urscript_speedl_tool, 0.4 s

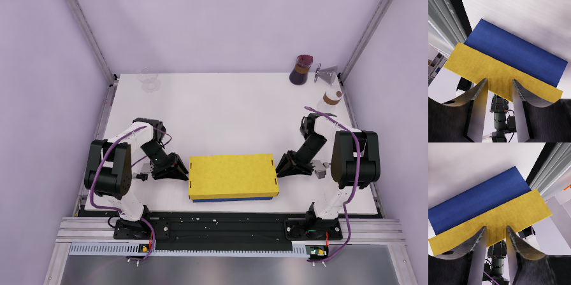R 229 888 367, -44 77 -45, 4 -49 -87, 23. L -130 883 358, 43 79 -43, -5 50 87, 30. Camera 966, -2 87 49, 100 2 0

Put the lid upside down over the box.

speedl(in_tool([0.005, -0.006, 0.014, -0.03, 0.02, 0.04]), a=5) # right
rq_move(186) # right
speedl(in_tool([0.015, 0.010, 0.018, 0.03, -0.01, 0.00]), a=5) # left
rq_move(166) # left
